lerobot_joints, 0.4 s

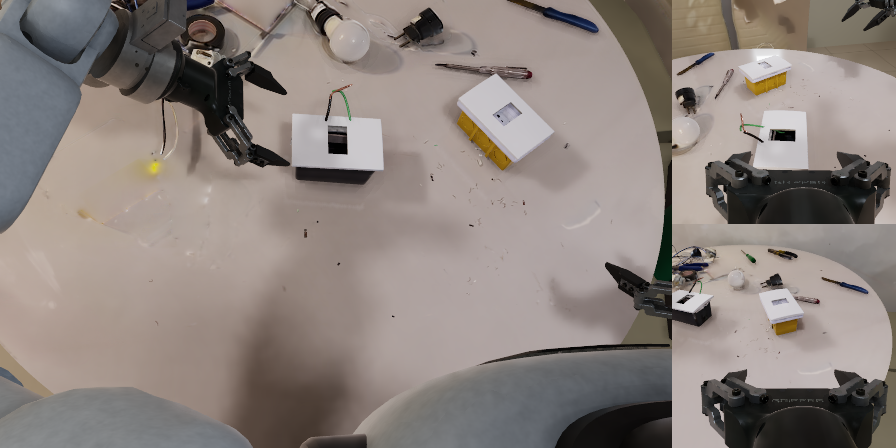R joints -121 72 70 135 20 -33 -38, 298 -329 135, 77 24 -59, 29 -96 -3, 102. L joints 34 -48 5 -79 -16 11 76, 484 77 106, -2 -82 -57, -100 3 -1, 102. Camera -5 200 850, 42 -20 -88, -10 -98 18
{"right_j1.pos": -120.5, "right_j2.pos": 72.1, "right_j3.pos": 70.0, "right_j4.pos": 134.8, "right_j5.pos": 20.1, "right_j6.pos": -32.8, "right_j7.pos": -38.1, "right_grip.pos": 100, "left_j1.pos": 34.2, "left_j2.pos": -48.0, "left_j3.pos": 5.3, "left_j4.pos": -79.0, "left_j5.pos": -16.1, "left_j6.pos": 10.8, "left_j7.pos": 75.6, "left_grip.pos": 100}

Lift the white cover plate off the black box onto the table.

{"right_j1.pos": -120.5, "right_j2.pos": 72.1, "right_j3.pos": 70.0, "right_j4.pos": 134.8, "right_j5.pos": 20.1, "right_j6.pos": -32.8, "right_j7.pos": -38.1, "right_grip.pos": 100, "left_j1.pos": 28.7, "left_j2.pos": -50.4, "left_j3.pos": 10.3, "left_j4.pos": -72.3, "left_j5.pos": -16.9, "left_j6.pos": 7.3, "left_j7.pos": 77.7, "left_grip.pos": 100}
